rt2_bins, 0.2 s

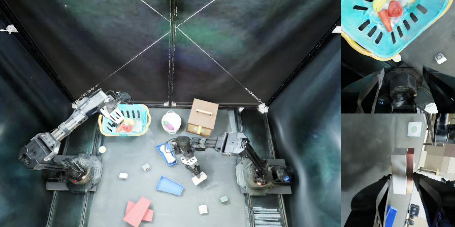R -13 -151 62, -67 -54 -51, -44 -27 86, 32. L 207 284 253, -3 2 -100, -66 -75 1, 62. Camera -222 7 1252, 43 -1 -90, 1 -100 2

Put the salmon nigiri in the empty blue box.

0 128 128 120 128 128 128 166 128 128 128 128 128 128 0
